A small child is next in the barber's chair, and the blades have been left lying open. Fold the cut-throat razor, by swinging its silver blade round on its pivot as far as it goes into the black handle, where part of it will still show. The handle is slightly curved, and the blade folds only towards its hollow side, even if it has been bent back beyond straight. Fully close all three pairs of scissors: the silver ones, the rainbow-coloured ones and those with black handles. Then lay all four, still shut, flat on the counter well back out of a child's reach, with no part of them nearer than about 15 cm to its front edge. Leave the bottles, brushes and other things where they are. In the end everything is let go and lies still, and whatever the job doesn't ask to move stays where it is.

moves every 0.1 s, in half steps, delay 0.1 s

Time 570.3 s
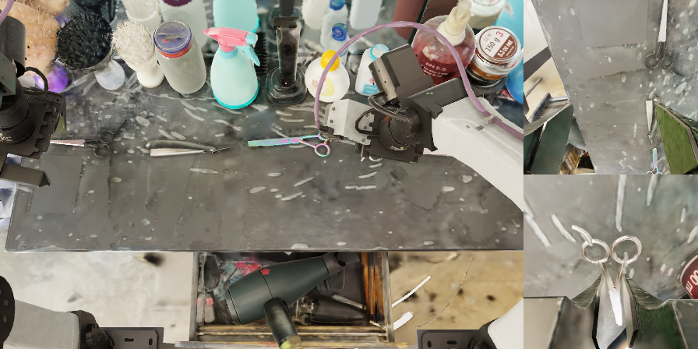C570 R546704336489597524519479596018 L409674318469595499513505599085

R490532539513488493490
R493526533511490493490
R497522526509492493490
R500522522507494493490
R500522520507494491490
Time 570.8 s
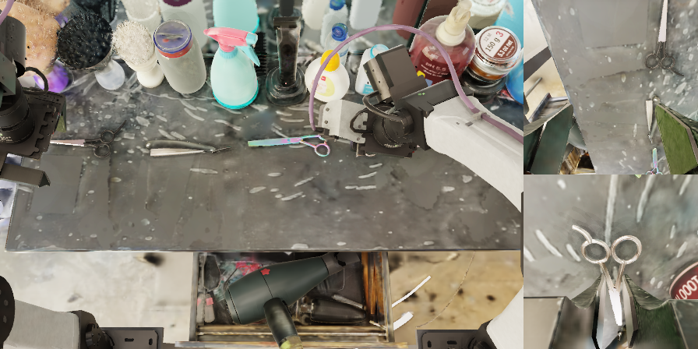C570 R545707340488596526515475596018 L409674318469595499513505599086

R502522518505494491490
R502522518505494491490
R501518514505496493490
R501508510506496495490
R501502506
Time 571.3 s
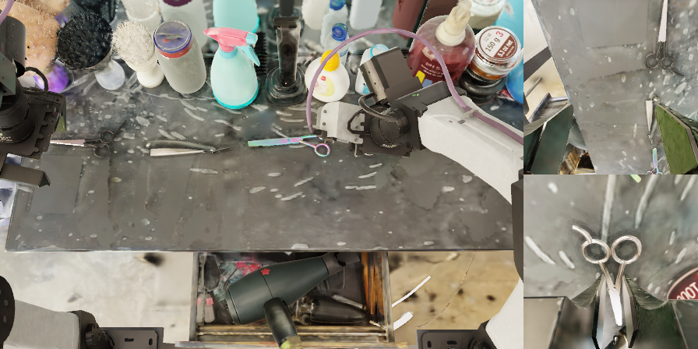C570 R545709342490596528512473596018 L409674318469595499513505599085

R502504500
R504506496
R503506492
R503506492
R503506492
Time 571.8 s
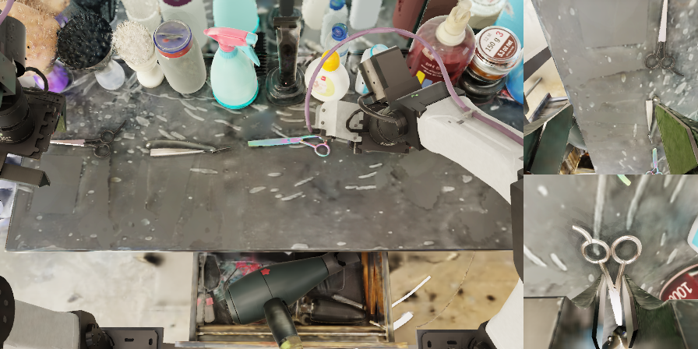C570 R544709343491595530511471595018 L409674318469595499513505599086

R501504494
R502502496
R500502496
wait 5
R500500498498500500516
R502500498498500500516
R502498498498500500514
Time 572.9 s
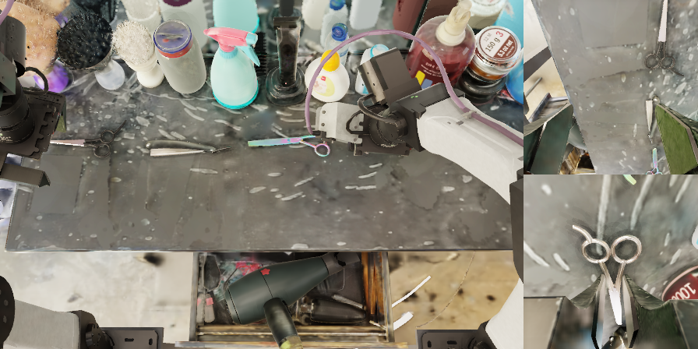C570 R545709342491595530511471595025 L409674318469595499513505599086

hold
R500466500502502502500
R498434504506502503500
R498380478501500506509
R496326456497498508509
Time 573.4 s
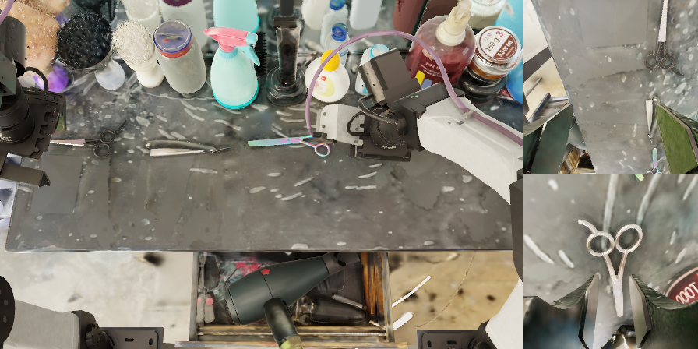C570 R545708341492596527511474596034 L409674318469595499513505599086

R493316426487496509532
R496344394473496507526
R501400383458496502536
R505434387448498499521
R506446415456500500514
